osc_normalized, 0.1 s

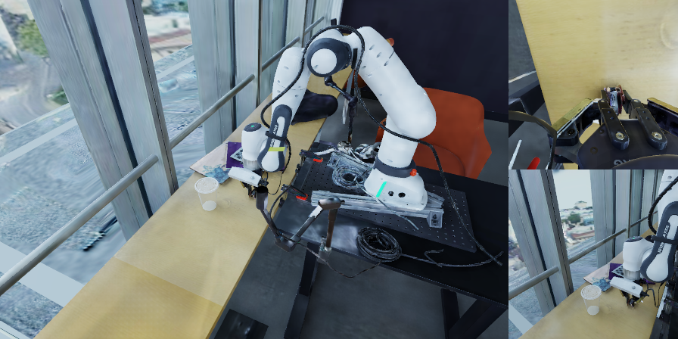R 506 101 18, 0 0 -100, 100 -8 0, 29. Camera 87 993 935, 33 -71 -62, -91 -42 0

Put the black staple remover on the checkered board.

[0.001, 0.001, 0.022, 0.000, 0.000, 0.000, 1.00]
